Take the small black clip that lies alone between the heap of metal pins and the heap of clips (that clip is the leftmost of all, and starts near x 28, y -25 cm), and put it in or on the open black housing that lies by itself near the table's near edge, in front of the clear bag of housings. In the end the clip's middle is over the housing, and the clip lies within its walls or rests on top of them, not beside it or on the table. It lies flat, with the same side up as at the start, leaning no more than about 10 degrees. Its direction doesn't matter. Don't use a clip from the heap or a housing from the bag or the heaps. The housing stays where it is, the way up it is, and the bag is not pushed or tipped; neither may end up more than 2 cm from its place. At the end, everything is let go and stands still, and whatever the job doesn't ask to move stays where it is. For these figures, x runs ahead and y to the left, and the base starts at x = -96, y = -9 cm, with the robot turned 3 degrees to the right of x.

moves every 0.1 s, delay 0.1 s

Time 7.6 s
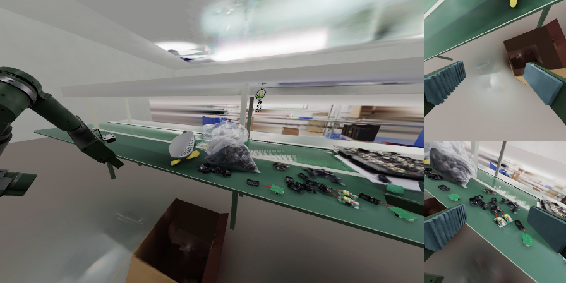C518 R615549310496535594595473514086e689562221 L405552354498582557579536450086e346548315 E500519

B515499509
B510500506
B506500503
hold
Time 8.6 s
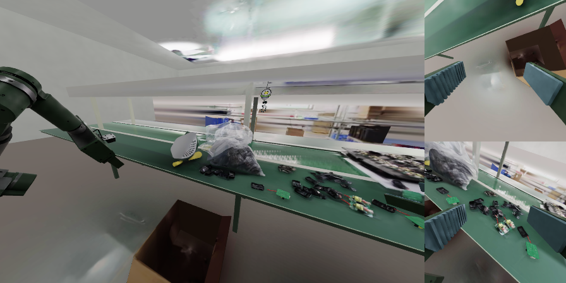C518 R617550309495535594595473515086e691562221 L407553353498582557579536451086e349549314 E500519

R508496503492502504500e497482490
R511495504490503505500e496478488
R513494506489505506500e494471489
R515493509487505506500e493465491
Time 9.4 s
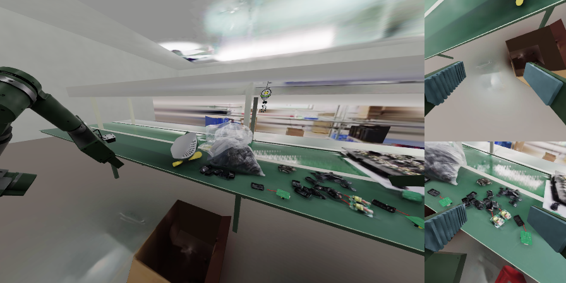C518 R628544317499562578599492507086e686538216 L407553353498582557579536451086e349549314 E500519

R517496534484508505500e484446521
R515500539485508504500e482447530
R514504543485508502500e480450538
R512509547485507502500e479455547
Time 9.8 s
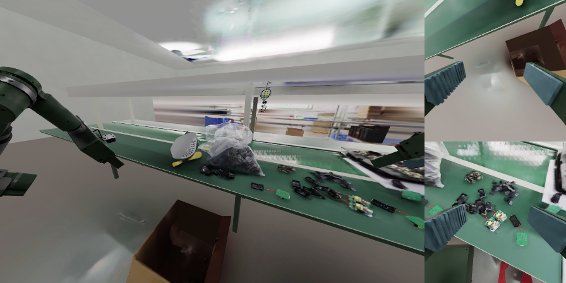C518 R635543332503578563600499496086e679516225 L407553353498582557579536451086e349549314 E500519

R509514550486506502500e478461554
R506520552487506501500e477468559
R503526552488506500500e476476563
R500531550488504499500e476484564
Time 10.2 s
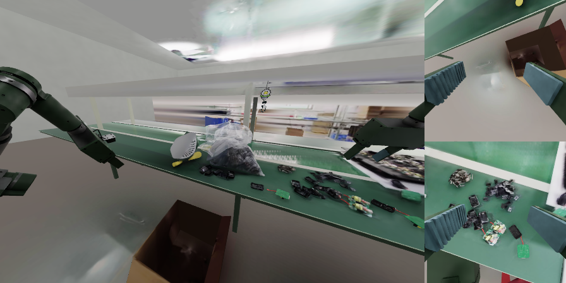C518 R638549353506589546599500486086e670501247 L407553353498582557579536451086e348549314 E500519

R498534548489503499500e477491563
R496537544490503500500e478498560
R495538539491503500500e480504554
R494537534492502500500e481507548
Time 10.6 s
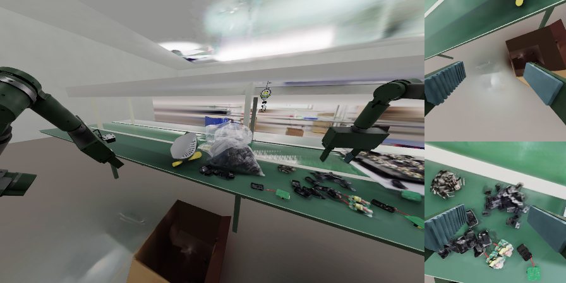C518 R637562373509594532598497482086e661498272 L407553353498582557579536451086e348549314 E500519

R494533528494501499500e484509541
R495528521495501499500e487509532
R496521515496501500500e490507523
R498512509e494504513
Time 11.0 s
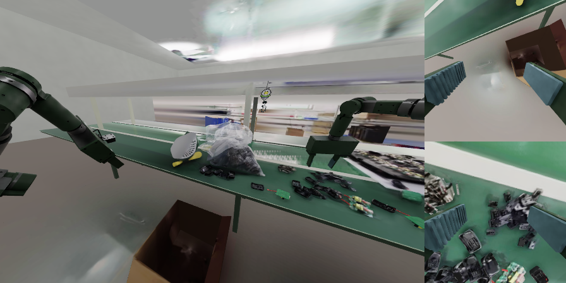C518 R634575383510597523598495480086e655501287 L407553353498582557579536451086e348549314 E500519

R499504503e498501504
hold
hold
hold
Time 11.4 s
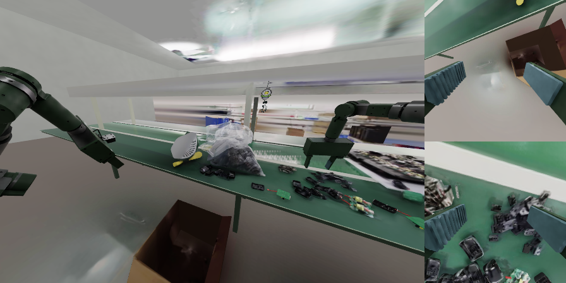C518 R634577385510597522598495479086e653502291 L407553353498582557579536451086e348549314 E500519

hold
R501503502496501502460
R502507504492502504460
R501507503493502503460
R500507503494501503476
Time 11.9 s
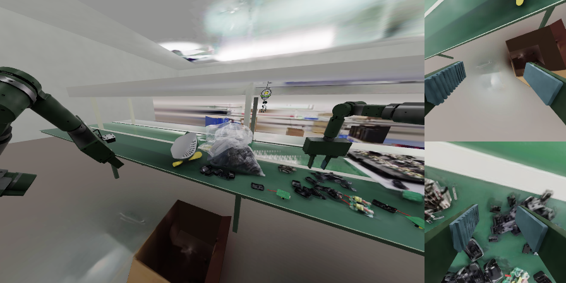C518 R635578386507598516597497478046e651504295 L407553353498582557579536451086e348549314 E500519

R500507503493501503488
R501508502493502503495
R500507502495501502500
R500506502496501502500
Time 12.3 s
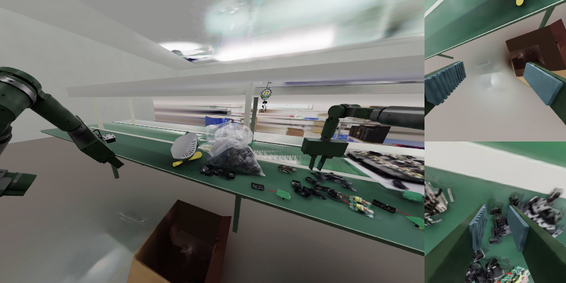C518 R635581387503600507597499476029e649507301 L407553353498582557579536451086e348549314 E500519

R500505502497501502500
R500505501497501501500
R500503500
R500503500
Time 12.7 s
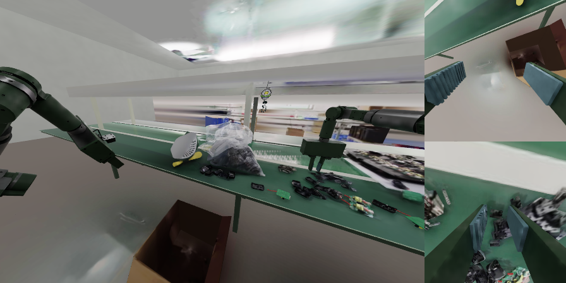C518 R635583388501600502597500475028e647510304 L407553353498582557579536451086e348549314 E500519

R500503501
R500503501499500501500
R500504500
R500504500
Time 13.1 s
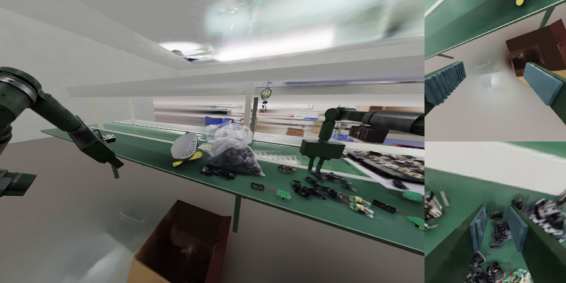C518 R635584388500600501597500475028e647511305 L407553353498582557579536451086e348549314 E500519

R500502500
R500502500
R500504500
R501504500
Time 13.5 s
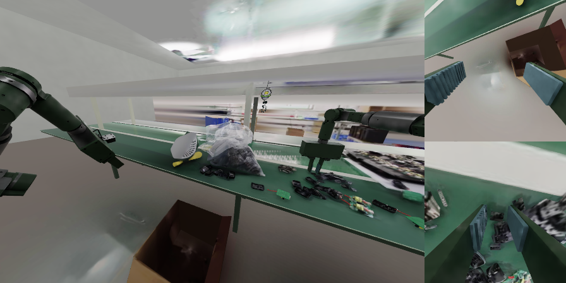C518 R635585388500600501597500475028e647511306 L407553353498582557579536451086e348549314 E500519

R500504500
R500504500
R500502500
hold
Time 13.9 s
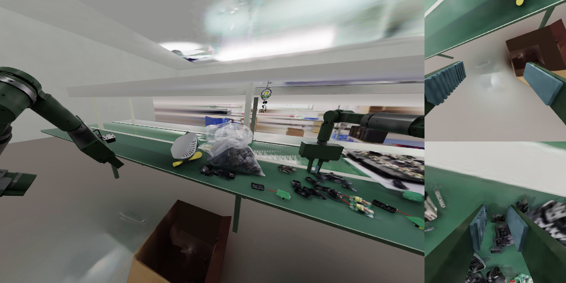C518 R634587388500600501597500476028e647512306 L407553353498582557579536451086e348549314 E500519

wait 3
R501501499
R501502499
R501503499
R500503499
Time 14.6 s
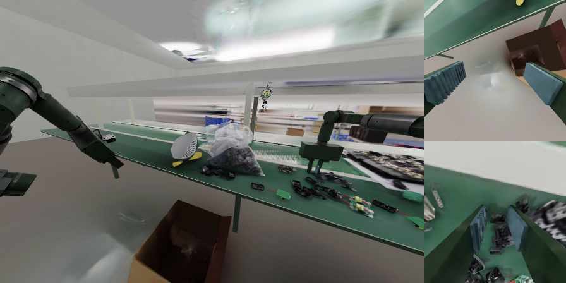C518 R634587388500600501597500476028e647512306 L407553353498582557579536451086e348549314 E500519

R500501500500500500494
R500500500500500500494
R500501500500500500488
R500500500500500500488
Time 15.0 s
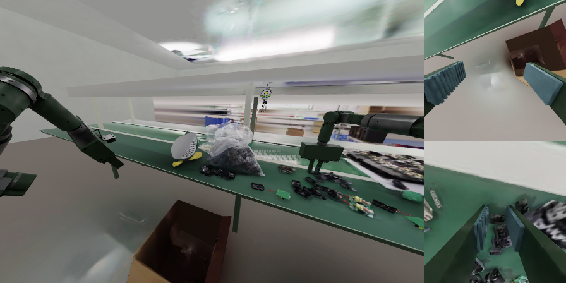C518 R635588388500600501597500476022e648512306 L407553353498582557579536451086e349549314 E500519

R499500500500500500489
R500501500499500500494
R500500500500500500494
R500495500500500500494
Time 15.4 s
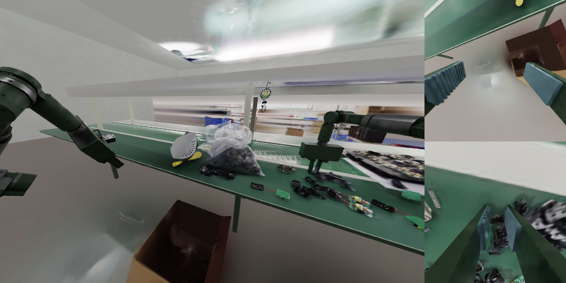C518 R635588388500600501597500476020e648512306 L407553353498582557579536451086e348549314 E500519

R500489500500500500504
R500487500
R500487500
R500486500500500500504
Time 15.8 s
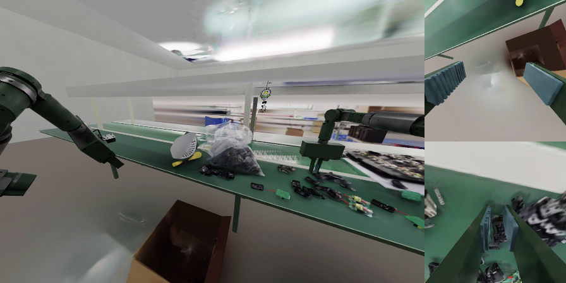C518 R635585388500600501597500475016e647511305 L407553353498582557579536451086e348549314 E500519

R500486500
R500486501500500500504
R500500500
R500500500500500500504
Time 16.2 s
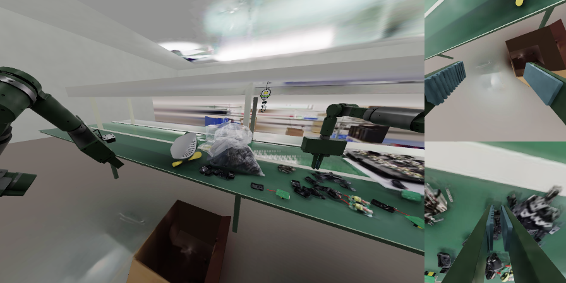C518 R635580388500600501597500475009e646510305 L407553353498582557579536451086e348549314 E500519

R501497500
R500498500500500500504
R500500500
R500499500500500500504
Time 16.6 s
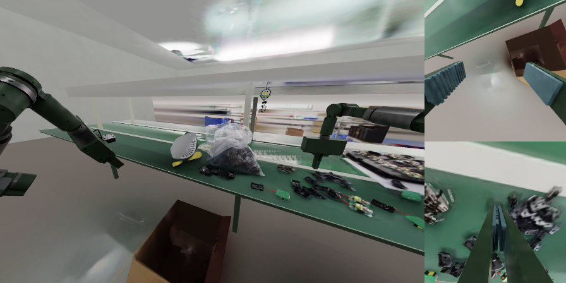C518 R635580388500600501597500475001e646509305 L407553353498582557579536451086e348549314 E500519

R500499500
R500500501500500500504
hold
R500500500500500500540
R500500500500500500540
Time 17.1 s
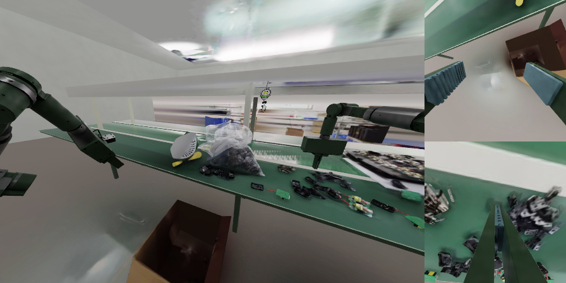C518 R635580388500600501597500475006e646509305 L407553353498582557579536451086e348549314 E500519

R500500500500500500534
R500500500500500500514
hold
hold
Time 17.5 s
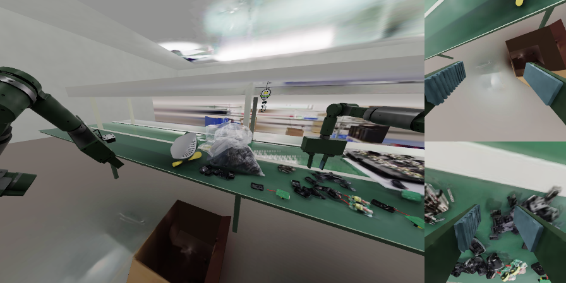C518 R635580388500600501597500475046e646509305 L407553353498582557579536451086e348549314 E500519

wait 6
R499503499500498500494
R498506499500496500494
R499505499500497500488
R499504500500497500488
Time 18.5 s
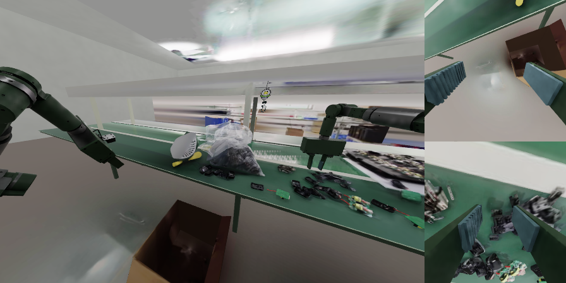C518 R634581387500600501598500478039e646510305 L407553353498582557579536451086e348549314 E500519

R499505500500497500492
R499505499500497500500
R499505499
R499505500500498500500
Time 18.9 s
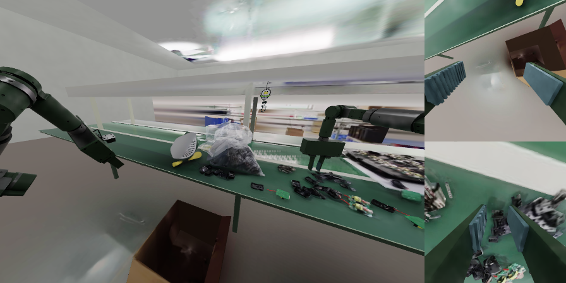C518 R634582387500600501598500482029e646510305 L407553353498582557579536451086e348549314 E500519

R500504500
R500503500
R500504500500499500500
R500504500
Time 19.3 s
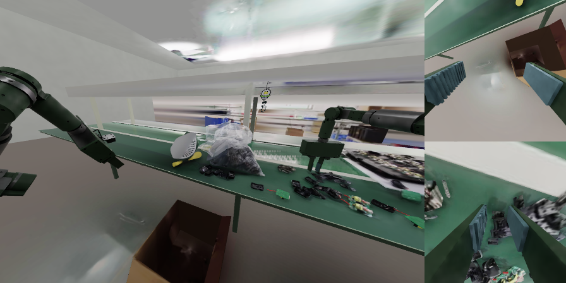C518 R634584387500600501599500484029e647510305 L407553353498582557579536451086e348549314 E500519

R500504500
R500504500
R500503499
R500503499
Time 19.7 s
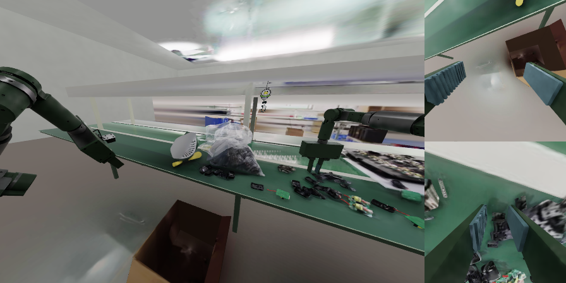C518 R634585387500600501599500485029e647511305 L407553353498582557579536451086e348549314 E500519

R500503500
R500504500
R500504500
R500503500
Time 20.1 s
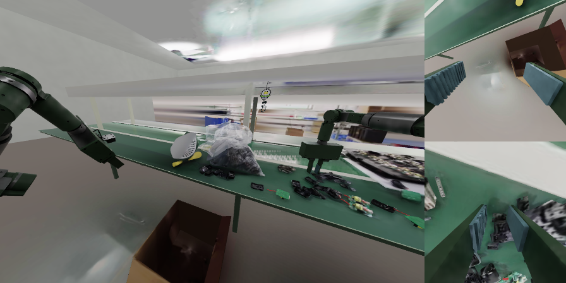C518 R633586387500600501599500485029e648511305 L407553353498582557579536451086e348549314 E500519

hold
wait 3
R502501500
R503503500
R502503500
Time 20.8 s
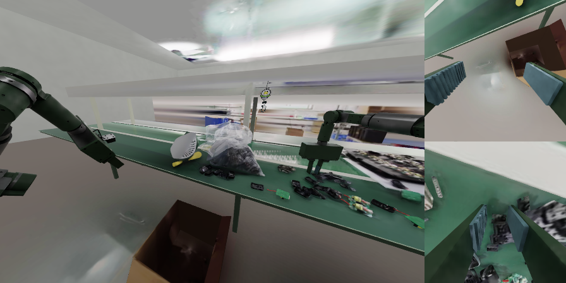C518 R634587387500600501599500485029e648511305 L407553353498582557579536451086e348549314 E500519

R500503500
R500502499500499500494
R500501500500499500494
R499500500500500500488
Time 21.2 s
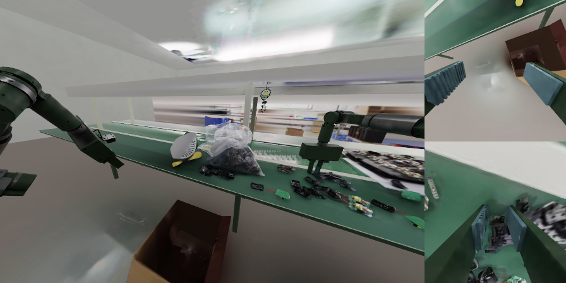C518 R634588387500600501599500485025e648512305 L407553353498582557579536451086e348549314 E500519

R499500500500500500488
R499501500500500500489
R499501500500500500490
R499500500500500500494
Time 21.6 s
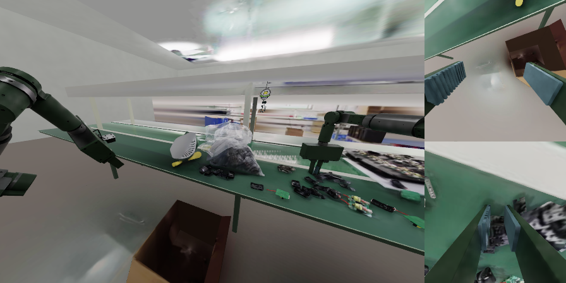C518 R635588387501600501599500486019e649512305 L407553353498582557579536451086e348549314 E500519

R499500500500500500494
R498500502500500501494
R497500504499500501504
R497500504
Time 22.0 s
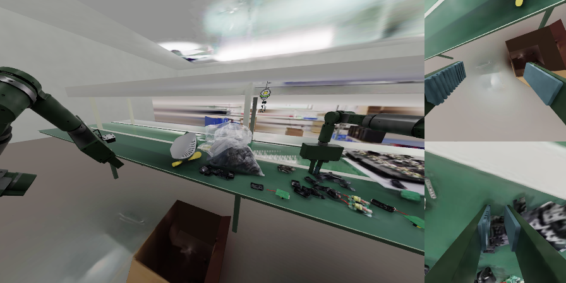C518 R635588387500600501599500485019e648512305 L407553353498582557579536451086e349549314 E500519

R496501504
R496501504
R496500504
R495500504
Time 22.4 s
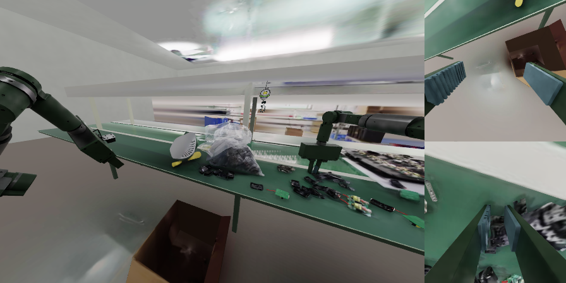C518 R634588388500600500599500484019e647512307 L407553353498582557579536451086e348549314 E500519

R495501503
R496500503
R497500503
R496501502
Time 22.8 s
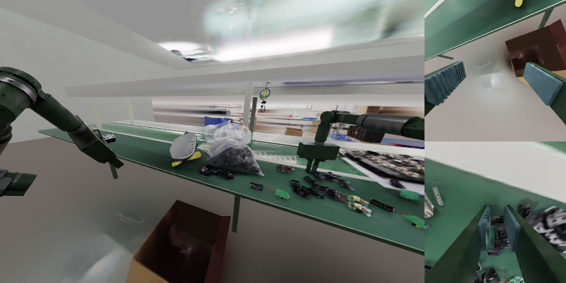C518 R633588390500600500599500484019e645513308 L407553353498582557579536451086e348549314 E500519

R496500502
R496500503
R495501503
R495500503
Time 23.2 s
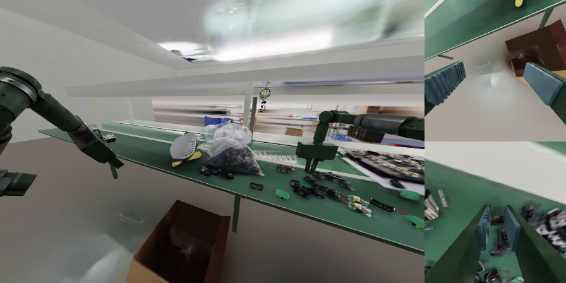C518 R632588390501600500599499484019e645513309 L407553353498582557579536451086e348549314 E500519

R495500503
R495501503
R498500501
hold
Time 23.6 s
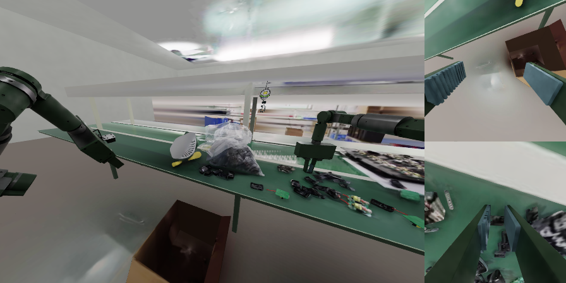C518 R630588391500600500599500484019e644513310 L407553353498582557579536451086e348549314 E500519

hold
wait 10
R498501501501500500514
R498501501501500500514
R499500500500500500506
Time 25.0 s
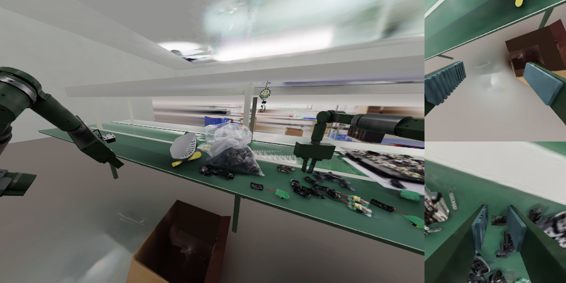C518 R629588392500600501599500485029e643513310 L407553353498582557579536451086e348549314 E500519

hold
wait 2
R500497497500492500500
R499493495500484500500
R499492494500482500500
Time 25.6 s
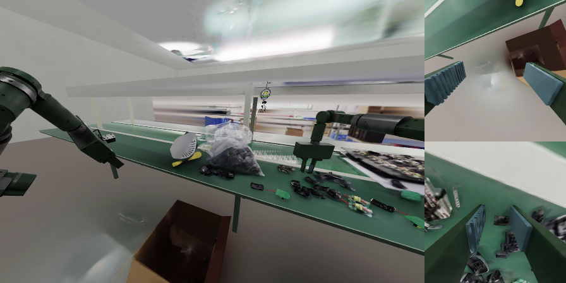C518 R629588391500600500600500493033e644513309 L407553353498582557579536451086e348549314 E500519

R499493494500482500500
R500496496500471500500
R500499498500459500500
R500500499500456500500
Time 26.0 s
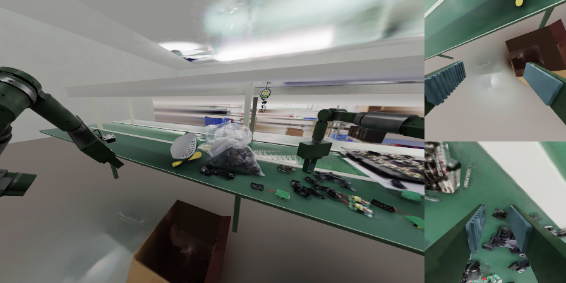C518 R629585389500600501594499533033e645512308 L407553353498582557579536451086e348549314 E500519

R500500500500457500500
R500500500500457500500
R500500500500457500500
R500502500500471500495
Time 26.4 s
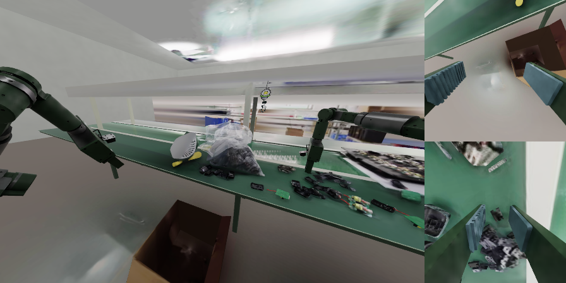C518 R629585389500600501553499585033e646513308 L407553353498582557579536451086e348549314 E500519

R500503500500485500495
R500504500500489500500
R500503500500493500500
R500503499499493500500
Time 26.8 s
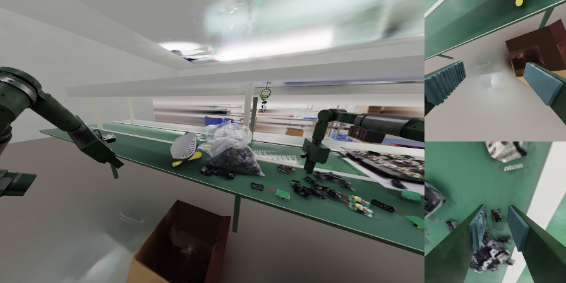C518 R629586389500600501530499595029e647515308 L407553353498582557579536451086e348549314 E500519

R500503499500490500500
R500504500500488500500
R500502500500493500500
hold
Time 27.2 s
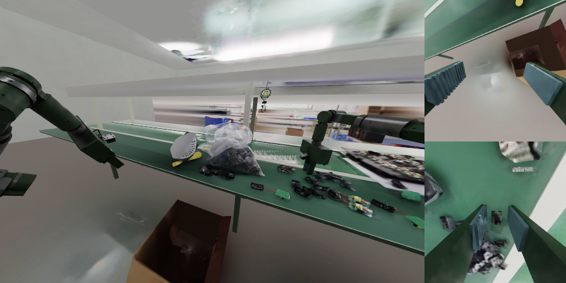C518 R629588389500600501515499599029e648515308 L407553353498582557579536451086e348549314 E500519

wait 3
R501500499
R503501498
R502502499
R501502499
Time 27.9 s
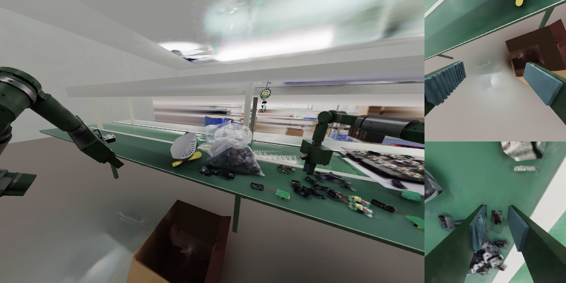C518 R629588389500600501515499599029e648516308 L407553353498582557579536451086e348549314 E500519

R500501500500500500494
R500500500500500500494
R500500500500499500488
R500500500500499500488
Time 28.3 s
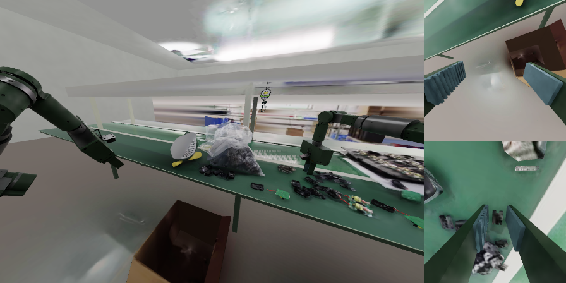C518 R629588388500600501515499599021e649516308 L407553353498582557579536451086e348549314 E500519

R500500500500500500490
R500500500500500500492
R500500500500500500493
R500500500500500500495
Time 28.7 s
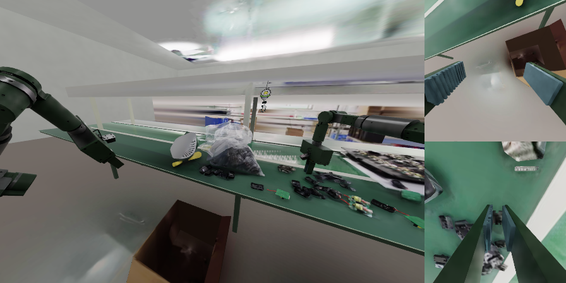C518 R629588388500600501515499599013e649516308 L407553353498582557579536451086e348549314 E500519

R500500500500500500495
R501495500500500500504
R500489500
R500486500
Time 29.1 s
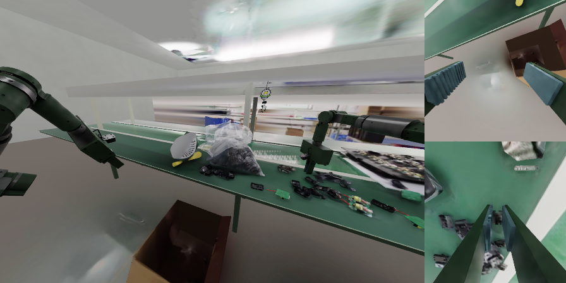C518 R629587388500600501515499599013e648515308 L407553353498582557579536451086e348549314 E500519

R500486500
R500487500
R500487500
R499486500
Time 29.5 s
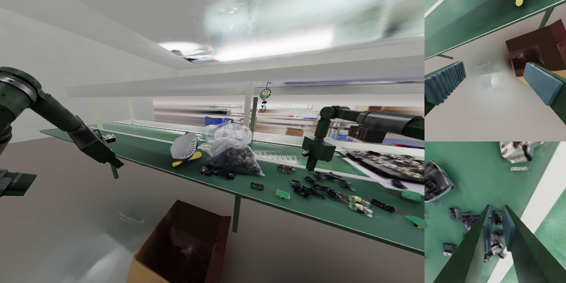C518 R630582388500600500515500599013e647514307 L407553353498582557579536451086e348549314 E500519

R499486500
R500492500
R500498500
hold
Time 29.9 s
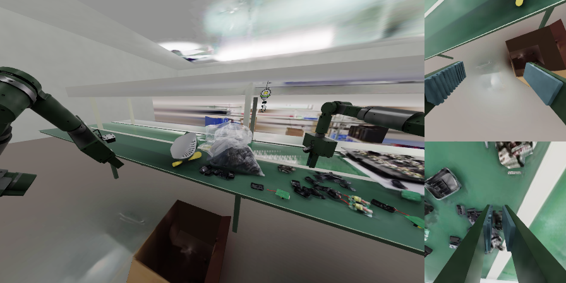C518 R630578388500600500515500599013e646512307 L407553353498582557579536451086e348549314 E500519

hold
R496499500e498499501
R484498500500501500500e495498502
R469498500501502500500e491495503
R454497498501503501500e487493503
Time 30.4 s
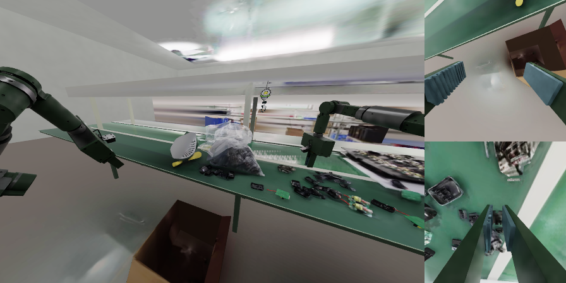C518 R625577388500600501516499599013e644512308 L407553353498582557579536451086e348549314 E500519

R443496495501504501500e484491504
R435497490501505501500e481490505
R429497485501505500500e478488504
R427498479500505500500e476488504
